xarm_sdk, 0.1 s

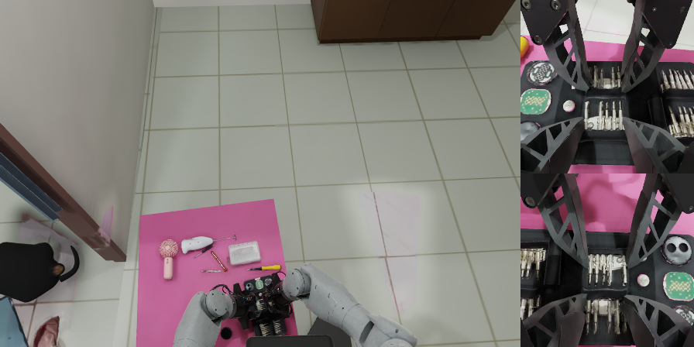R 278 -14 30, -8 40 -91, 97 23 2, 34. L 267 32 28, 14 -60 -79, -97 -23 0, 35. Camera 27 53 1424, 48 -3 -88, -2 -100 2
right.set_servo_cartesian([277.7, -14.2, 30.1, 178.9, -24.1, 103.7])
right.set_gripper_position(370)
left.set_servo_cartesian([267.3, 32.4, 28.0, 180.0, -38.0, -76.9])
left.set_gripper_position(373)

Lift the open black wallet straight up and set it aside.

right.set_servo_cartesian([277.9, -15.1, 24.1, 178.7, -24.0, 103.9])
right.set_gripper_position(0)
left.set_servo_cartesian([266.5, 32.1, 22.0, 180.0, -38.0, -77.2])
left.set_gripper_position(0)
